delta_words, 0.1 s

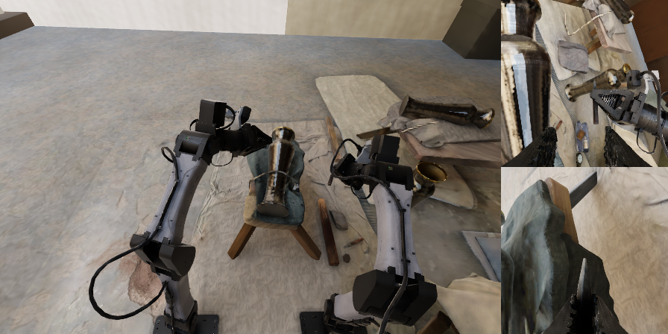R 275 550 498, -28 65 70, 73 62 -28, 11. L 43 437 507, 86 36 37, 50 -78 -37, 33. Camera 870, 0 73 68, 100 0 0

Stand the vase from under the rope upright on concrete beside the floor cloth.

R right 31 down 34 near 2 tipnear 6 cw 5 tipright 3 close 11 L left 17 down 28 away 32 tipnear 6 cw 3 tipright 3 open 1
